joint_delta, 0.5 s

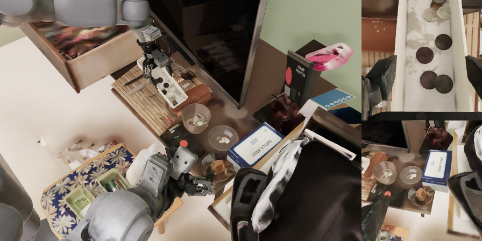R joints -11 -40 -8 131 119 -31 0, 425 -344 375, 79 20 -58, 25 -97 1, 88. L joints 131 78 -76 -48 -65 7 64, 669 69 162, 8 -34 -94, -99 7 -11, 69. Camera 142 -593 1037, 41 44 -80, 73 -68 0

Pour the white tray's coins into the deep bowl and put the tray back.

L496604497535657478392482
